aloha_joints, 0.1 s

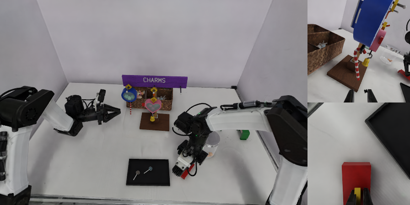R joints 45 106 65 -50 -14 -96, 193 -151 35, -19 16 -97, 64 77 1, 7. L joints -13 126 52 69 61 -16, 411 154 117, 27 -96 -4, -90 -27 34, 16. Camera -163 -11 691, 75 0 -67, 2 -100 2
[-0.224, 2.192, 0.914, 1.206, 1.070, -0.284, 0.17, 0.779, 1.850, 1.133, -0.877, -0.250, -1.678, 0.08]

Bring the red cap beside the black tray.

[-0.224, 2.192, 0.914, 1.206, 1.070, -0.284, 0.17, 0.772, 1.851, 1.115, -0.884, -0.262, -1.677, 0.03]
